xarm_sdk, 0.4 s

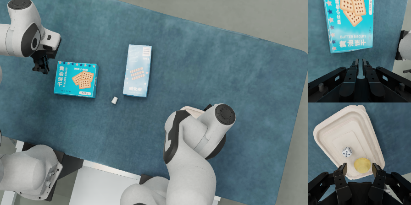R 263 -317 90, -26 14 -95, -48 -88 1, 57. L 367 301 120, -45 -8 -89, -88 -12 46, 10. Camera 253 -175 1400, 8 3 -100, 26 -97 -1
right.set_servo_cartesian([262.7, -317.3, 90.5, 179.5, 17.3, -29.0])
right.set_gripper_position(570)
left.set_servo_cartesian([366.8, 300.5, 120.1, 152.8, -0.9, -82.0])
left.set_gripper_position(95)

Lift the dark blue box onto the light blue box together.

right.set_servo_cartesian([309.0, -265.0, 108.8, 180.0, 17.1, -41.5])
right.set_gripper_position(568)
left.set_servo_cartesian([385.7, 232.3, 116.4, 159.7, -5.9, -80.1])
left.set_gripper_position(250)
